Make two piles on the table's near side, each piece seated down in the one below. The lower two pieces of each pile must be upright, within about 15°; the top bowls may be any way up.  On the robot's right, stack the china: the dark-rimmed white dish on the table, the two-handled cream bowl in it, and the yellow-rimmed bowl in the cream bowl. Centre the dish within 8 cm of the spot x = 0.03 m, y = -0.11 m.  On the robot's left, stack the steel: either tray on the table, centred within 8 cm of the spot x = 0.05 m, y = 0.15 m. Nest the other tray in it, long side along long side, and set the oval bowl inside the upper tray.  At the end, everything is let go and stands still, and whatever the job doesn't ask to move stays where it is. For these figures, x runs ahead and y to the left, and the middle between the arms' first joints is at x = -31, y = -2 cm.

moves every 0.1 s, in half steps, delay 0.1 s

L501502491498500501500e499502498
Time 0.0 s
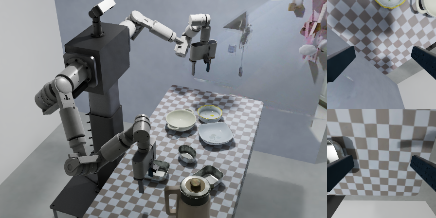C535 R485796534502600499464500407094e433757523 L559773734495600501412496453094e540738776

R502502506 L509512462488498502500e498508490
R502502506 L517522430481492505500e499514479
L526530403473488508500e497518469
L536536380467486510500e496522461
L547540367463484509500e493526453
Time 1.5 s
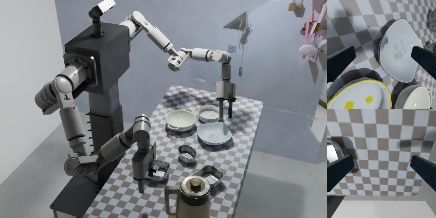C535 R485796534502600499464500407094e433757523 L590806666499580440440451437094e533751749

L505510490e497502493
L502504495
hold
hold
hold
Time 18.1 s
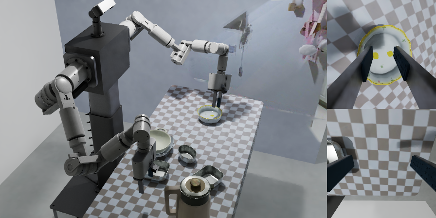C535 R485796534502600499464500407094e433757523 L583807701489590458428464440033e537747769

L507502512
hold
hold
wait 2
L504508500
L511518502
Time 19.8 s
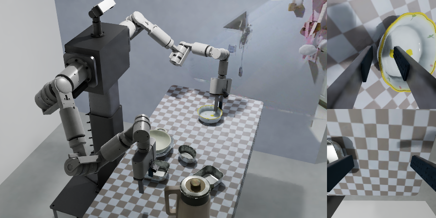C535 R485796534502600499464500407094e433757523 L584818701490590458429464440028e535750771

L500500500500500500477
L498502501500500500490
L500502500500500500494
L500500500500500500494
L501500502500500500494
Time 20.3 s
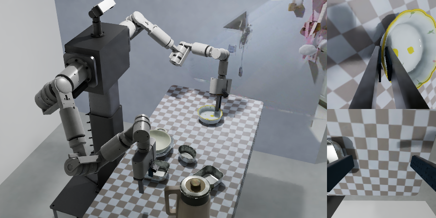C535 R485796534502600499464500407094e433757523 L583818701490590458428464441006e535750771

L501464502
L499430503
L484408485500502500495
L467400469500506500495
L454408455500512500495
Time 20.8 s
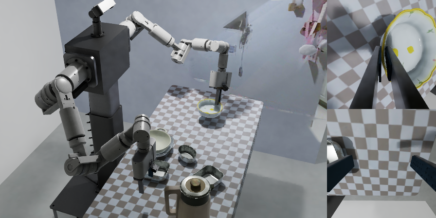C535 R485796534502600499464500407094e433757523 L581804699489590459428464441006e537746771

L443420444500516500495
L434430437499516498495
L431434436499516498495
L429438435500516500495
L429436435500516500495
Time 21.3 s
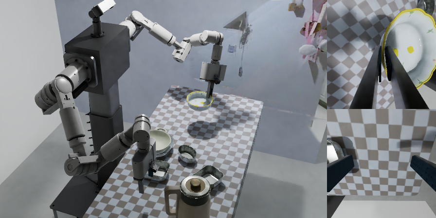C535 R485796534502600499464500407094e433757523 L565784684484591461420464451006e540741763

L460462461500510500495
L489490489
hold
hold
hold
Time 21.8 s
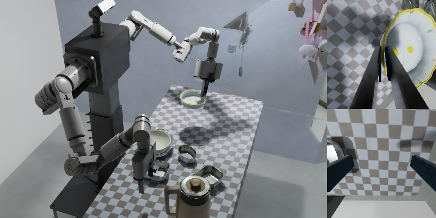C535 R485796534502600499464500407094e433757523 L557778677481590462418464456006e540739755

L483516477501502502495e496508482
L436554419505506502495e483530438
L369588354508510504495e460550387
L314594315504516500495e436558357
L288570314497518499495e420550355
L303536343491518499495e421536380
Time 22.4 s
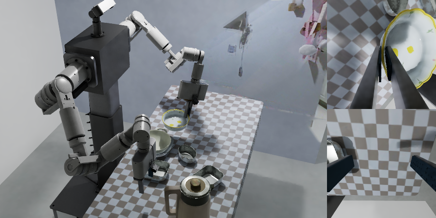C535 R485796534502600499464500407094e433757523 L528795646478592467415465461006e532747735

L367510400491512499495e444518423
L445500461496504500495e476506470
L491500493
hold
hold
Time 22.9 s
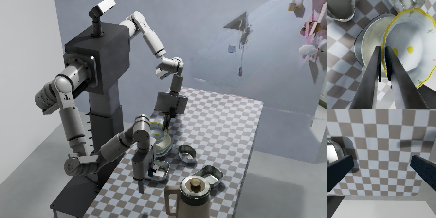C535 R485796534502600499464500407094e433757523 L505798629476590465412464468006e521751719

hold
L500512500
L500524500
L501530502
L500530500
L498528501e480526499
L498528501e478526498
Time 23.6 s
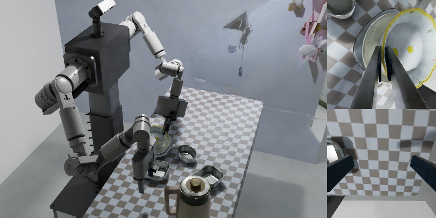C535 R485796534502600499464500407094e433757523 L506804629476590465412464468006e520754720

L497516499
L500516500
L500524500
L500522500
L500516500e484514497
